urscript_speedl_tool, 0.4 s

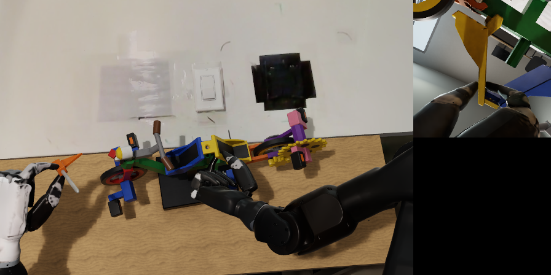R 27 925 317, -12 15 98, -86 49 -18, 8, tips 14 93 167, 13 121 186, 6 91 124, -8 97 116, -31 110 118. L -243 814 249, 69 23 69, -29 -78 55, 13, tips -11 101 161, -12 141 168, -3 110 116, 11 112 111, 35 114 109. Camera 1118, 0 94 35, 100 0 0

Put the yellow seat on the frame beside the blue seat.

speedl(in_tool([0.003, -0.004, 0.006, 0.04, 0.00, -0.02]), a=5) # right
rq_move(255) # right
set_thumb([0.000, 0.000, 0.000]) # right
set_index([0.000, 0.000, 0.000]) # right
set_middle([0.000, 0.000, 0.000]) # right
set_ring([0.000, 0.000, 0.000]) # right
set_little([0.000, 0.000, 0.000]) # right
speedl(in_tool([0.000, 0.000, 0.000, 0.00, 0.00, 0.00]), a=5) # left
rq_move(255) # left
set_thumb([0.000, 0.000, 0.000]) # left
set_index([0.000, 0.000, 0.000]) # left
set_middle([0.000, 0.000, 0.000]) # left
set_ring([0.000, 0.000, 0.000]) # left
set_little([0.000, 0.000, 0.000]) # left
